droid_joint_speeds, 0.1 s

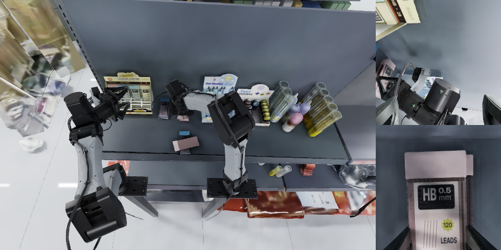R joints 36 109 69 -27 13 33, 366 -11 37, 44 4 -90, 2 -100 -4, 47. L joints 24 45 32 -9 55 -72, 280 203 246, 81 -54 -22, 18 -12 98, 75. Camera -181 -26 844, 50 -1 -87, 2 -100 3

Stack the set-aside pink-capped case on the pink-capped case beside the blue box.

[-0.03, 0.07, 0.03, 0.01, -0.01, -0.02, 0.59, 0.00, 0.00, 0.00, 0.00, 0.00, 0.00, 0.24]
